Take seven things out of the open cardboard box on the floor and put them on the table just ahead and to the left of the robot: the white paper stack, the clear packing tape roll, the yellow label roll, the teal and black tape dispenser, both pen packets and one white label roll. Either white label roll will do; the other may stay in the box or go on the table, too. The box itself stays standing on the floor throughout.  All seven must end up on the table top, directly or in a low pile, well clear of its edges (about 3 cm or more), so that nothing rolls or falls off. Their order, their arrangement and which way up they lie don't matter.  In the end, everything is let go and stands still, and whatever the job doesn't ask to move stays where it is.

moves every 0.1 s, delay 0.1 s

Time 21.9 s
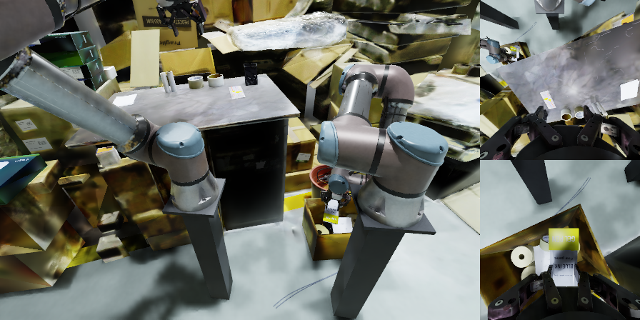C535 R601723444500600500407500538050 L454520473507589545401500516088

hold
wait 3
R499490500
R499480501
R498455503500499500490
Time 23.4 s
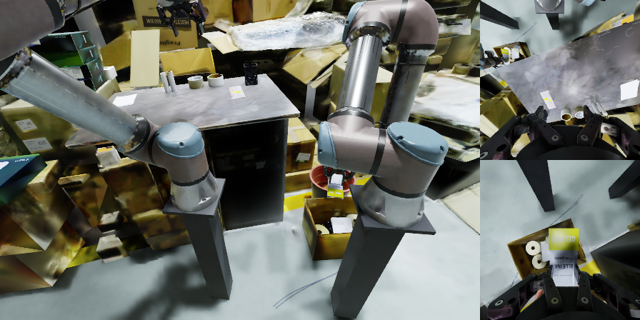C535 R600680448500600500406500533050 L454520473507589545401500516088

R495377503500494500490
R495377502500494500490
R495377501500493500490
R495377501500493500490
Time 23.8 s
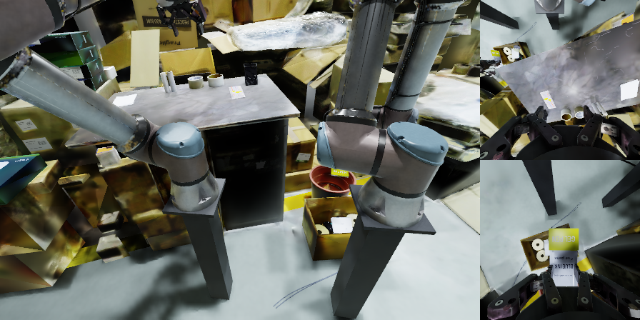C535 R599650450500600500404500528050 L454520473507589545401500516088

R495377502500493500490
R490377505500492500490
R485377508500492500490
R474381514500491500490
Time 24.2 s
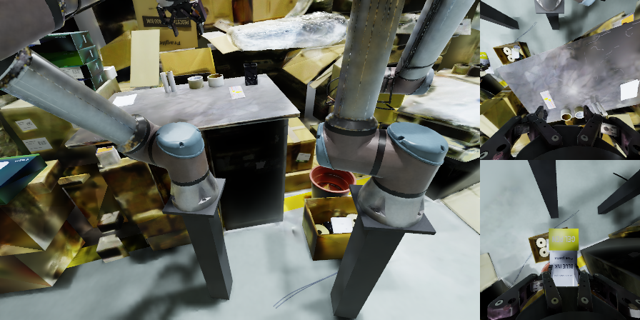C535 R598621451500600500403500522050 L454520473507589545401500516088

R464384520500490500490
R449395528500490500490
R436405536500490499490
R422423543500490499490
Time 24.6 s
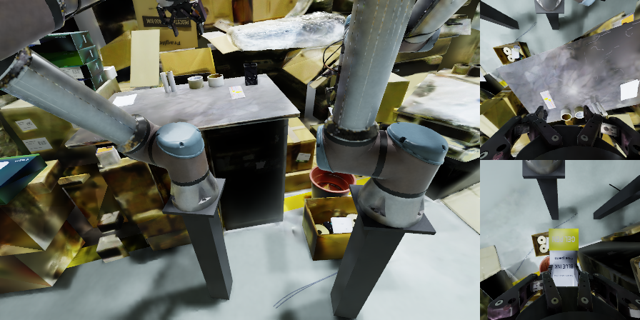C535 R590593456499600500401499515050 L454520473507589545401500516088

R411437549500490499490
R403457554500490500490
R397471557500491500490
R394484559500491500490
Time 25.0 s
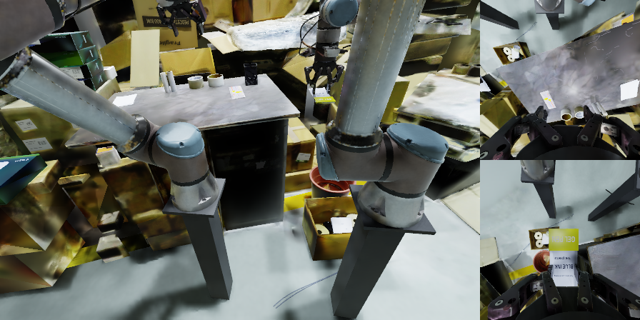C535 R571577467500600500400500506050 L454520473507589545401500516088

R391492560500492500490
R390498560500493500490
R390501560500493500490
R390503560500493500490
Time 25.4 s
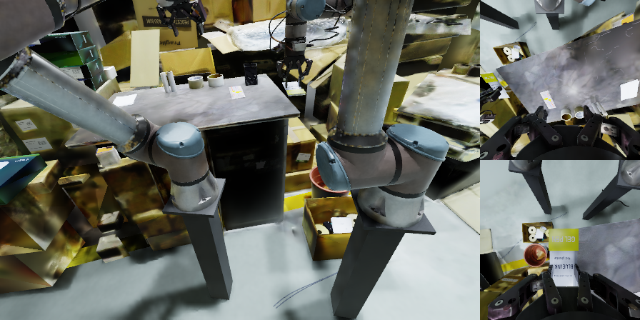C535 R545574482500600500400500499050 L454520473507589545401500516088

R389504560500493500490
R389504560500494500490
R389504560499494500490
R390504559499495500490
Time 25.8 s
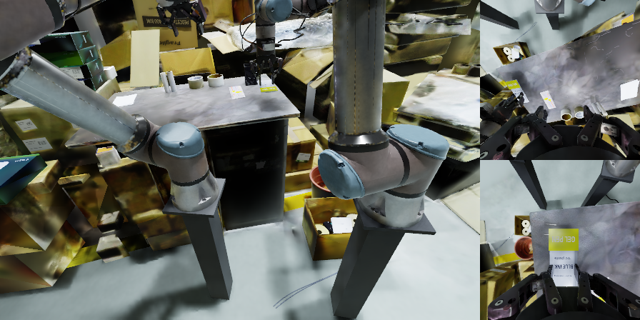C535 R519574497500600500400500494050 L454520473507589545401500516088

R390505559499495500490
R390505559500495500490
R390506559500495500490
R401520553500496500490
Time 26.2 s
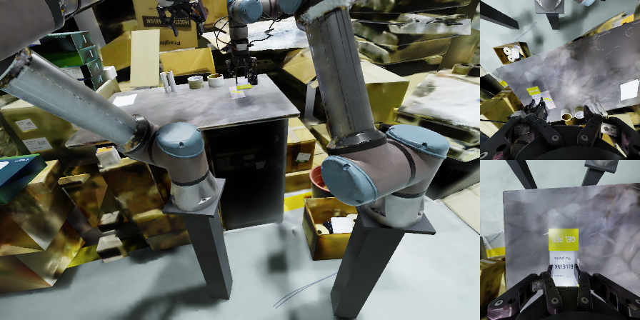C535 R493574512500600500401500489050 L454520473507589545401500516088

R411535546500497500490
R436544532
R457548520
R475543511
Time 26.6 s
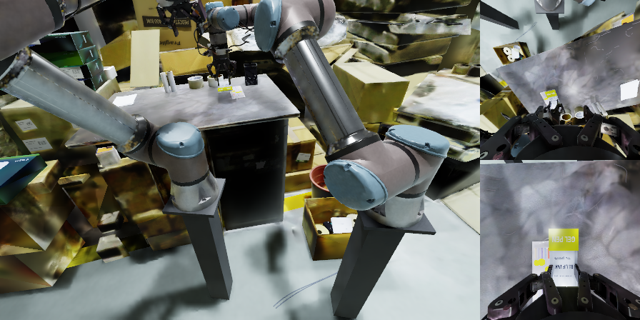C535 R472580523500600500401500487050 L454520473507589545401500516088

R487536505
R493526502500499500519
R496518501500499500519
R497513500500499500519
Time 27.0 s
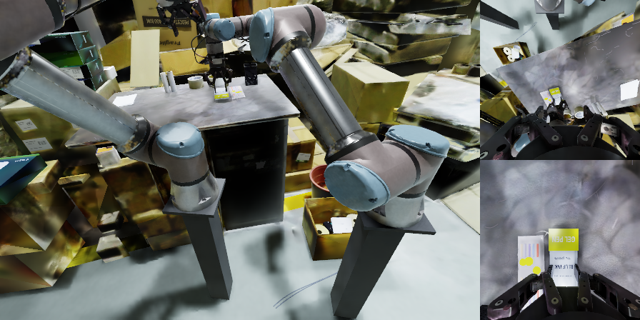C535 R467589525500600500401500486050 L454520473507589545401500516088

R498508499500500500519
R498506499500500500516
R499504499
R499503499
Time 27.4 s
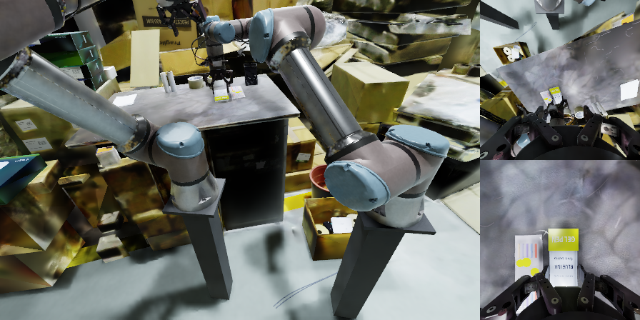C535 R467591525500600500401500486068 L454520473507589545401500516088

R499502499
R499502499
hold
hold
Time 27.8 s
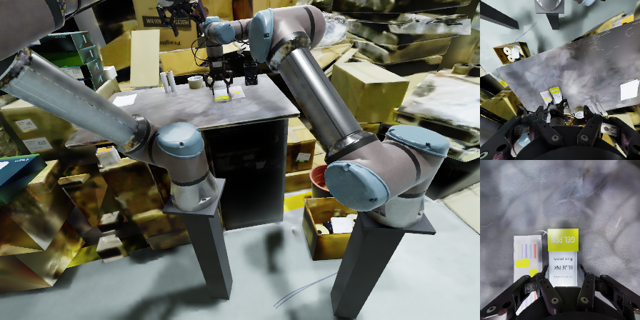C535 R467591525500600500401500486068 L454520473507589545401500516088

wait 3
R500489501
R500478501
R506458497500498500500
R512441494500496500500
R537443480500493500500
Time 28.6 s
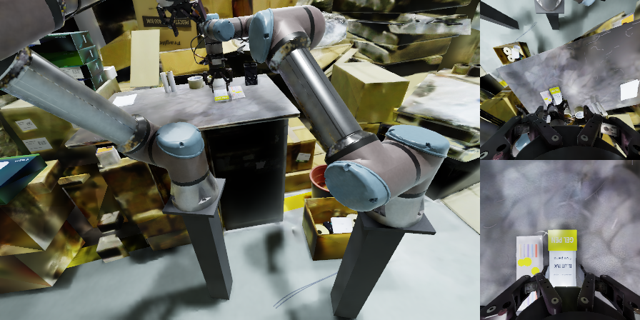C535 R467586524500600499401500485068 L454520473507589545401500516088

R561447467501491500500
R582463455500490500500
R596477446500488500500
R604486441501487500500
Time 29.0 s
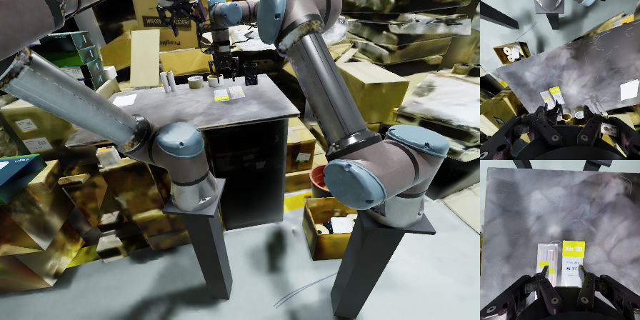C535 R479575518500600499402500479068 L454520473507589545401500516088

R607491438501486500500
R609494437501486500500
R609495437501485500500
R609496437501484500500
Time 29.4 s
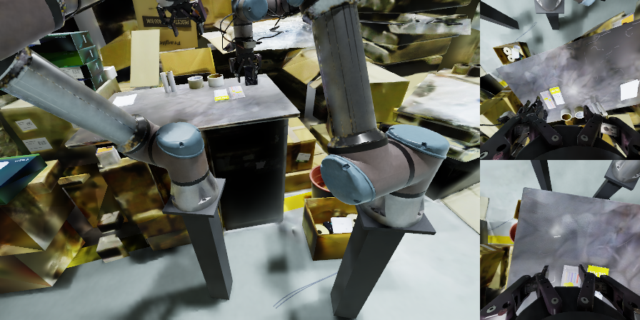C535 R504572504500600500405500468068 L454520473507589545401500516088

R609496437501484499500
R609497437501483499500
R609497437501482499500
R609498437501482500500
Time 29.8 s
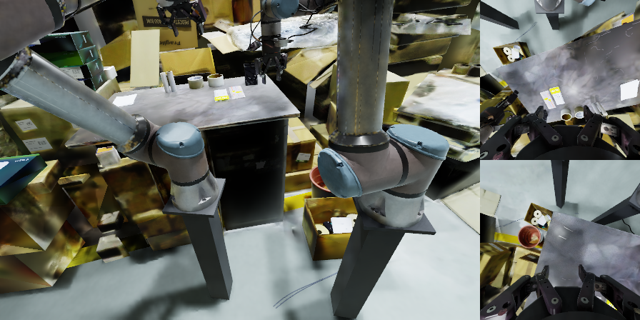C535 R531572490500600500411501455068 L454520473507589545401500516088

R609498437500481500500
R608505437500480500500
R607511438501479500500
R604525440501477499500
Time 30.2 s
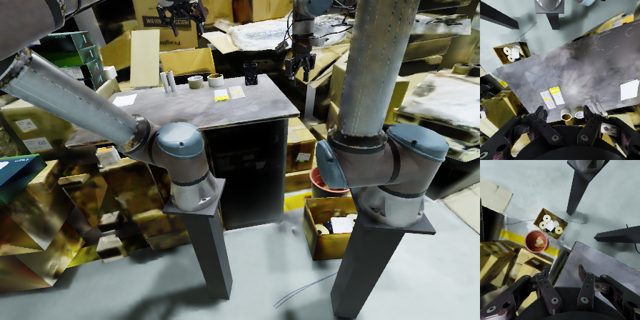C535 R557571475500600500419501442068 L454520473507589545401500516088

R601536442501476499500
R593554448501475499500
R586569452501474499500
R573585461501475499500
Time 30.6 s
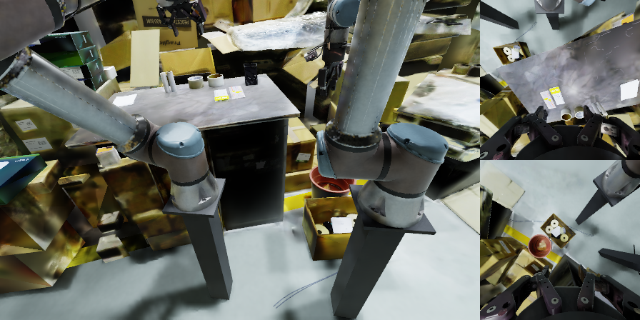C535 R582580461501600501432501427068 L454520473507589545401500516088

R563596467501475499500
R548606475501477500500
R537613481500478500500
R528618487500479500500
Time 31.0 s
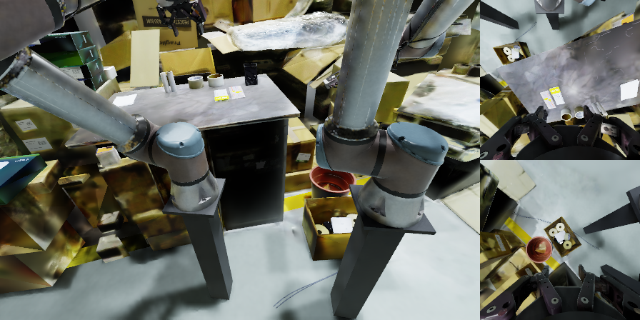C535 R598602454501600502449502414068 L454520473507589545401500516088

R521620491500480500500
R517621493500482500500
R515622494501483500500
R516622494501484499500
